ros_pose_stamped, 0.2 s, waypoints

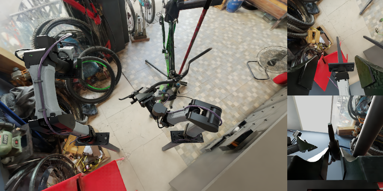R 235 18 1199, 87 49 2, 9 -11 -99, 26. L 277 350 1324, 46 -2 -89, -3 -100 1, 87. Camera -138 -6 1908, 45 -3 -89, -3 -100 1
right_pose: {position: {x: 0.2345, y: 0.0176, z: 1.1995}, orientation: {x: -0.626, y: 0.310, z: -0.404, w: 0.590}}
right_gripper: {position: 0.0259}
left_pose: {position: {x: 0.2771, y: 0.3500, z: 1.3235}, orientation: {x: 0.972, y: -0.014, z: 0.234, w: 0.008}}
left_gripper: {position: 0.0870}

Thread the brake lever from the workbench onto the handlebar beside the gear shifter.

right_pose: {position: {x: 0.2325, y: 0.0115, z: 1.1968}, orientation: {x: -0.634, y: 0.312, z: -0.380, w: 0.596}}
right_gripper: {position: 0.0000}
left_pose: {position: {x: 0.2769, y: 0.3500, z: 1.3236}, orientation: {x: 0.972, y: -0.014, z: 0.234, w: 0.008}}
